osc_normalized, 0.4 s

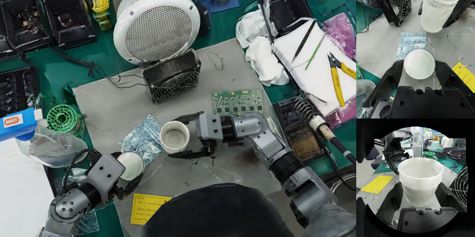R 245 1 57, 17 97 -18, 99 -17 -1, 59. L 220 105 34, 38 -69 -62, -87 -49 1, 62. Camera 113 26 714, 25 -8 -96, -29 -96 0

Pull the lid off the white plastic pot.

[0.000, 0.000, 0.000, 0.000, 0.000, 0.000, 0.56, -0.003, 0.003, -0.009, 0.000, 0.000, 0.000, 0.50]
